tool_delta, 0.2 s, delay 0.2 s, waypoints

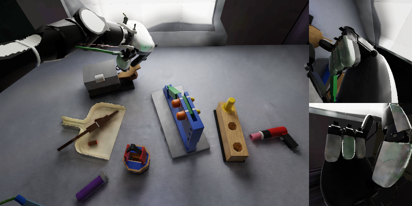R 273 208 247, -55 -83 14, -6 -13 -99, 23, tips 47 96 69, 48 48 72, 23 73 8, 36 71 -7, 49 71 -22. L -97 427 441, -3 99 -15, 69 14 71, 10, tips 29 -91 73, 28 -53 75, 18 -73 13, 35 -70 1, 50 -70 -13. Camera 500, -3 82 57, 100 4 0

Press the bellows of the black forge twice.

R500500500500500500505t500499500i500501500 L499503491498499499498t500499500i500501500l500500500
